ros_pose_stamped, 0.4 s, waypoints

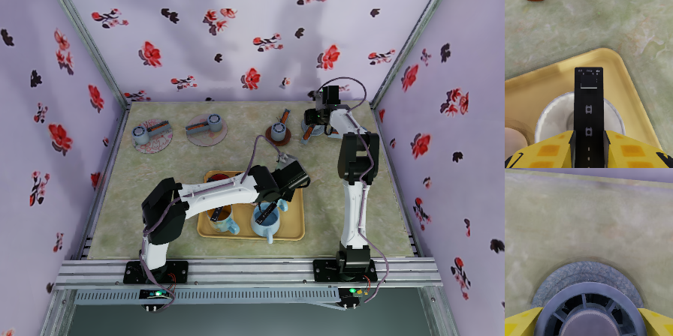R 617 -282 49, 60 7 -80, 11 -99 -1, 59. L 252 -103 149, 54 -24 -81, -39 -92 1, 19. Camera -168 2 960, 51 -1 -86, -1 -100 1
right_pose: {position: {x: 0.6172, y: -0.2819, z: 0.0492}, orientation: {x: -0.946, y: -0.052, z: -0.318, w: 0.021}}
right_gripper: {position: 0.0586}
left_pose: {position: {x: 0.2520, y: -0.1031, z: 0.1485}, orientation: {x: 0.931, y: -0.188, z: 0.304, w: 0.068}}
left_gripper: {position: 0.0191}

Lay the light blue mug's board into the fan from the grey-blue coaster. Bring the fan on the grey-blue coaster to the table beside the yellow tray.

right_pose: {position: {x: 0.6165, y: -0.2819, z: 0.0526}, orientation: {x: -0.948, y: -0.052, z: -0.314, w: 0.021}}
right_gripper: {position: 0.0179}
left_pose: {position: {x: 0.2552, y: -0.0805, z: 0.2062}, orientation: {x: 0.922, y: -0.247, z: 0.289, w: 0.074}}
left_gripper: {position: 0.0000}
